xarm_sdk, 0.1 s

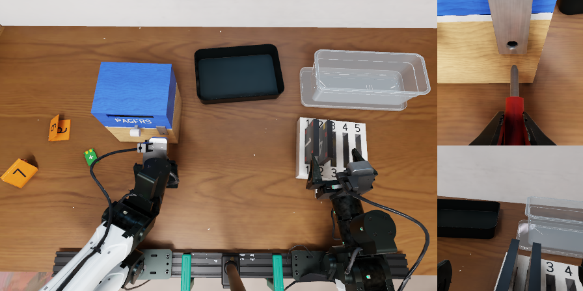R 243 -227 180, 99 10 -9, 10 -99 6, 91. L 268 184 82, 78 0 -63, -2 -100 -3, 12. Camera 62 33 786, 32 0 -95, 1 -100 0
right.set_servo_cartesian([242.8, -226.9, 180.4, 145.9, -84.1, 39.9])
right.set_gripper_position(850)
left.set_servo_cartesian([268.5, 183.7, 82.3, -177.6, -50.9, -3.2])
left.set_gripper_position(115)

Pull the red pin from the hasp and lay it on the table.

right.set_servo_cartesian([242.8, -226.8, 180.5, 145.8, -84.2, 40.0])
left.set_servo_cartesian([265.7, 184.2, 90.0, -178.2, -52.1, -1.4])
left.set_gripper_position(0)
